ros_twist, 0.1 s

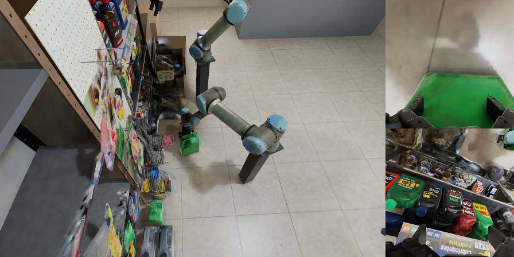R 376 -530 438, 49 1 -87, -2 100 0, 88. L 350 -34 -495, 13 36 -92, -99 8 -10, 87. Camera 688 907 1128, -22 -53 -82, -92 39 0

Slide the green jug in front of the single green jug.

right_twist: {linear: {x: 0.000, y: 0.000, z: 0.000}, angular: {x: 0.00, y: 0.00, z: 0.00}}
right_gripper: {position: 0.088}
left_twist: {linear: {x: 0.010, y: 0.069, z: -0.001}, angular: {x: 0.01, y: 0.02, z: 0.08}}
left_gripper: {position: 0.088}
